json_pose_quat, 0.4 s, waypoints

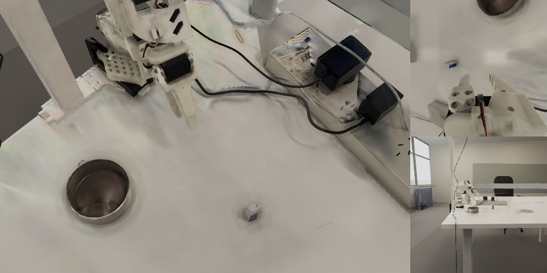R 134 -53 88, 48 -19 -86, -84 19 -51, 28. Camera 325 -225 530, -31 34 -89, 73 68 0
{"arm": {"position": [0.134, -0.053, 0.088], "rotation": [0.136, -0.593, 0.759, -0.230], "gripper": 0.028}}

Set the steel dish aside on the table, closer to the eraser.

{"arm": {"position": [0.103, -0.113, 0.078], "rotation": [0.029, -0.483, 0.869, -0.102]}}
